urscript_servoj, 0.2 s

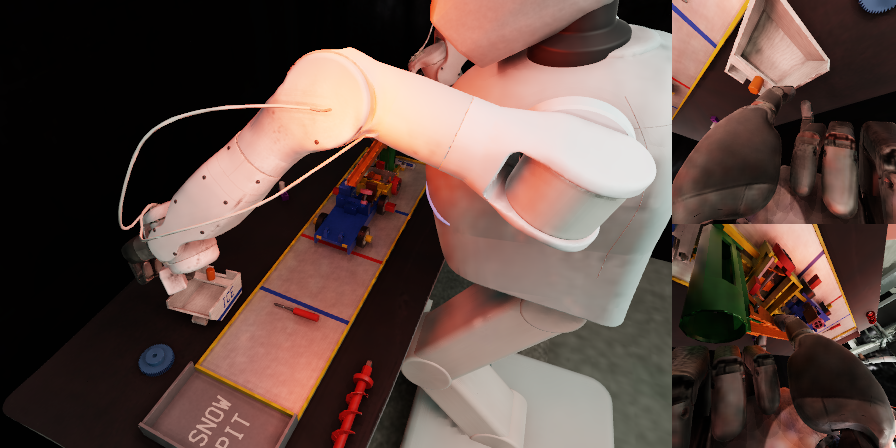R joints 147 -45 -101 124 -69 -40 -11, 344 -270 144, 5 22 -97, -99 13 -2, 20, tips -50 -78 195, -48 -108 196, -28 -77 96, -8 -81 90, 9 -89 81. L joints 113 2 -112 66 -3 -20 23, 590 265 93, 0 1 -100, 100 9 0, 17, tips -50 80 193, -49 105 193, -29 79 95, -10 81 92, 9 87 82. Camera 94 682 765, 27 -68 -68, -93 -36 0
servoj([2.5675, -0.7833, -1.7579, 2.1685, -1.2065, -0.6918, -0.1918]) # right
rq_move(200) # right
set_thumb([-0.050, -0.078, 0.195]) # right
set_index([-0.048, -0.108, 0.196]) # right
set_middle([-0.028, -0.077, 0.096]) # right
set_ring([-0.008, -0.081, 0.090]) # right
set_little([0.009, -0.089, 0.081]) # right
servoj([1.9704, 0.0285, -1.9590, 1.1444, -0.0528, -0.3426, 0.4044]) # left
rq_move(212) # left
set_thumb([-0.050, 0.080, 0.193]) # left
set_index([-0.049, 0.105, 0.193]) # left
set_middle([-0.029, 0.079, 0.095]) # left
set_ring([-0.010, 0.081, 0.092]) # left
set_little([0.009, 0.087, 0.082]) # left

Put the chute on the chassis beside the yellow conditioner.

servoj([2.5523, -0.7575, -1.7432, 2.1738, -1.2121, -0.6876, -0.2294]) # right
rq_move(255) # right
rq_move(207) # left
set_thumb([-0.049, 0.081, 0.192]) # left
set_little([0.009, 0.088, 0.082]) # left
